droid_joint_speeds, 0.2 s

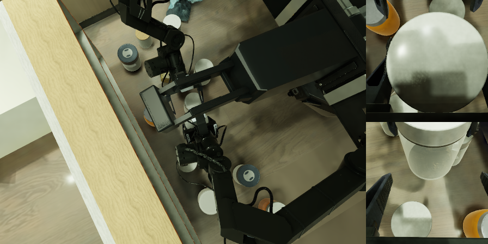R joints 32 89 -35 -53 26 -72, 272 -58 233, 12 85 -50, 99 -14 0, 101. L joints -53 91 -62 -10 11 81, 276 11 246, -10 -62 -78, -99 15 1, 82. Camera 382 118 1055, -8 -16 -98, -89 46 0

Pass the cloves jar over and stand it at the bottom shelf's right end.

[0.00, 0.00, 0.00, 0.00, 0.00, 0.00, 0.00, 0.01, -0.01, 0.01, 0.00, -0.01, 0.00, 0.42]
